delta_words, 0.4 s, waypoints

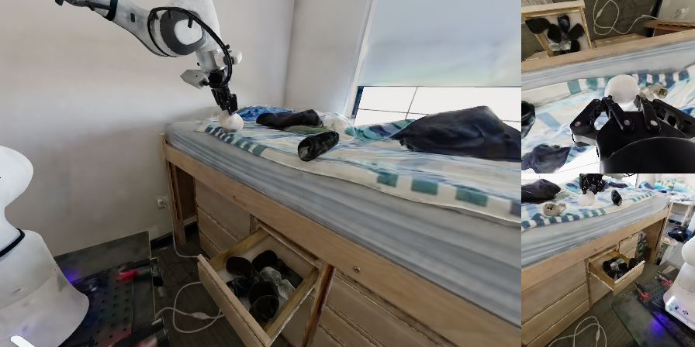R -115 68 703, 20 91 37, -62 -17 77, 48. Camera 120, 2 39 92, 100 -6 0

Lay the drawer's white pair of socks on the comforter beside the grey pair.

R right 49 down 12 away 81 tipaway 4 cw 2 close 39
